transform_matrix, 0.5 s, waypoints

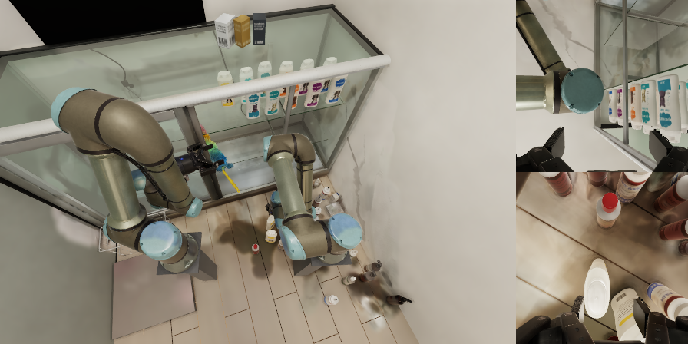R 291 -136 239, 0 0 -100, -74 -68 0, 56. L 338 131 904, 49 -85 -20, 87 50 0, 88. Camera -197 1 1631, 52 -3 -86, -5 -100 1
right matrix: 0.678 -0.735 -0.003 0.291 -0.735 -0.678 0.002 -0.136 -0.004 0.001 -1.000 0.239; gripper: 0.056
left matrix: -0.101 0.868 0.485 0.338 0.168 0.496 -0.852 0.131 -0.981 -0.004 -0.195 0.904; gripper: 0.088

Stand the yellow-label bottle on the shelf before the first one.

right matrix: 0.670 -0.742 -0.003 0.300 -0.742 -0.670 0.003 -0.126 -0.004 0.001 -1.000 0.244
left matrix: -0.101 0.869 0.484 0.338 0.168 0.494 -0.853 0.131 -0.981 -0.005 -0.196 0.904
